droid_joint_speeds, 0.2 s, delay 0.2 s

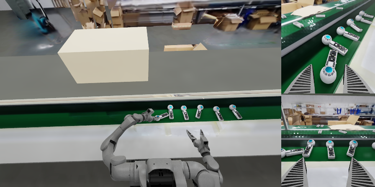R joints -138 -1 43 -155 33 -23 17, 345 -399 160, 93 -1 -37, -1 -100 1, 119. L joints 40 36 34 -122 -53 69 -2, 545 -63 119, 44 -63 -64, -81 -59 2, 83. Camera -82 78 1270, 63 1 -78, -2 -100 -3

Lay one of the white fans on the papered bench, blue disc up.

[0.01, -0.01, 0.06, 0.05, 0.04, 0.01, 0.04, 0.01, -0.28, -0.08, 0.33, 0.34, 0.20, -0.18, -0.30, 0.30]
